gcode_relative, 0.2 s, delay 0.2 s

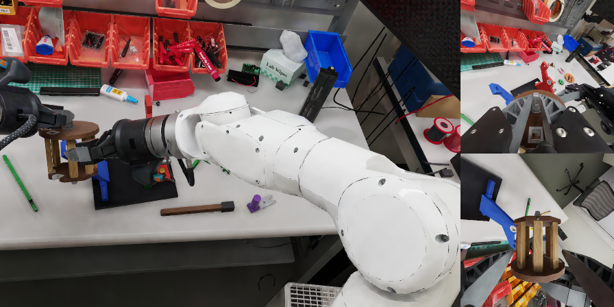R 431 149 248, 17 82 -55, -75 47 46, 82. L 464 188 275, 59 -48 -65, -34 -88 34, 10. Camera -15 -8 858, 60 -15 -79, 0 -98 18

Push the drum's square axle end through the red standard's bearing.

T1 G91 G1 X0.3 Y2.2 Z-0.8 A0.0 B0.0 C0.0 S83.0
T2 G91 G1 X0.0 Y0.0 Z0.0 A0.0 B0.0 C0.0 S0.0
